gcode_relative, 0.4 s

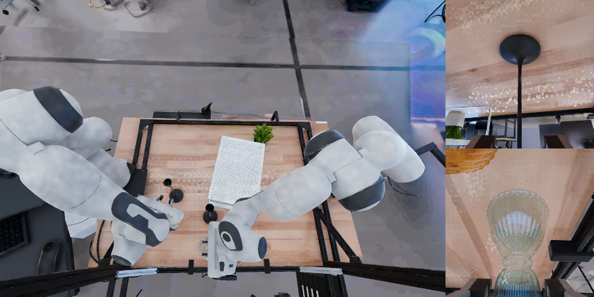R -313 94 84, 1 71 -71, -100 -1 -2, 38. L -128 264 141, 79 -29 -54, 34 94 0, 34. Camera -324 60 1050, 44 -4 -90, 0 -100 4

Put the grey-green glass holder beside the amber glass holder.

T1 G91 G1 X-0.4 Y0.1 Z0.6 A-0.3 B-0.2 C0.1 S26.5
T2 G91 G1 X-0.1 Y0.2 Z-0.4 A0.0 B0.0 C0.0 S33.9
